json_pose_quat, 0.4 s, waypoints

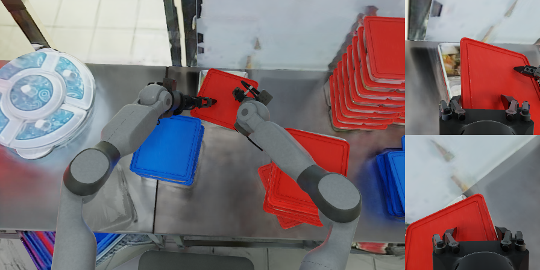R 807 -147 100, 68 2 -73, -41 -82 -40, 72. L 775 -5 103, 47 -54 -69, -31 -84 45, 73. Camera 117 -35 1261, 41 3 -91, 7 -100 0
{"right": {"position": [0.807, -0.147, 0.100], "rotation": [0.120, -0.889, 0.275, -0.345], "gripper": 0.072}, "left": {"position": [0.775, -0.005, 0.103], "rotation": [0.271, 0.917, -0.084, 0.282], "gripper": 0.073}}

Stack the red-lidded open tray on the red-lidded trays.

{"right": {"position": [0.804, -0.136, 0.191], "rotation": [0.136, -0.887, 0.271, -0.347], "gripper": 0.063}, "left": {"position": [0.766, -0.029, 0.189], "rotation": [0.285, 0.912, -0.094, 0.280], "gripper": 0.056}}
